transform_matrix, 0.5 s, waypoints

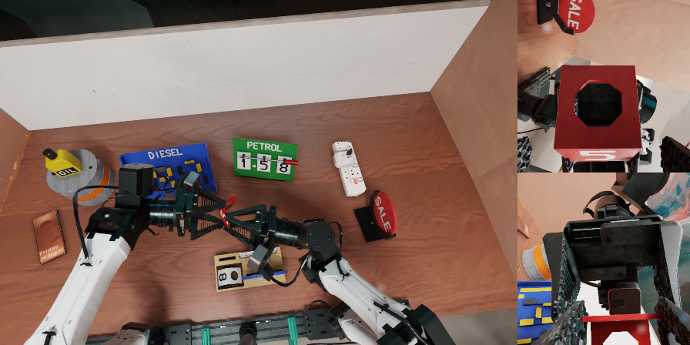R 227 3 290, 23 96 17, 21 -23 95, 43. L 248 29 289, -7 -98 -20, 21 -21 95, 76. Camera 49 -50 878, 45 -3 -89, -10 -99 -2
right matrix: -0.949 0.212 0.234 0.227 0.185 -0.226 0.956 0.003 0.255 0.951 0.175 0.290; gripper: 0.043
left matrix: 0.974 0.214 -0.071 0.248 -0.024 -0.214 -0.976 0.029 -0.224 0.953 -0.204 0.289; gripper: 0.076

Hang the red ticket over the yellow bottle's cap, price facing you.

right matrix: -0.949 0.209 0.234 0.227 0.186 -0.225 0.956 0.003 0.253 0.952 0.175 0.290; gripper: 0.032
left matrix: 0.975 0.212 -0.064 0.244 -0.017 -0.215 -0.976 0.030 -0.221 0.953 -0.206 0.291; gripper: 0.075
